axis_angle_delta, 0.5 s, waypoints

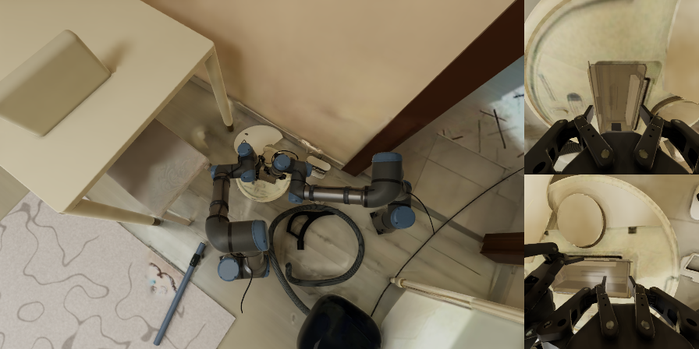R 440 113 89, 7 11 -99, -58 -80 -13, 45. L 483 172 86, -18 -22 -96, 81 -59 -2, 88. Camera 74 272 1504, 27 -7 -96, -27 -96 -1

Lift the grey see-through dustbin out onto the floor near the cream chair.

right position: 0.2 0.3 0.2; gripper: 4.4
left position: 0.0 0.0 0.0
